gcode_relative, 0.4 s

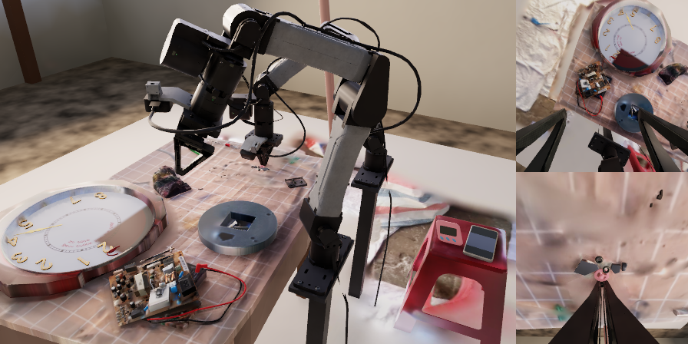R 314 -111 13, 0 0 -100, 100 0 0, 7. L 222 394 296, 41 20 -89, 47 -88 2, 98. Camera -200 939 644, 39 -77 -50, -89 -45 -1

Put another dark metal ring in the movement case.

T1 G91 G1 X-12.4 Y2.8 Z40.3 A0.0 B0.1 C0.0 S3.6
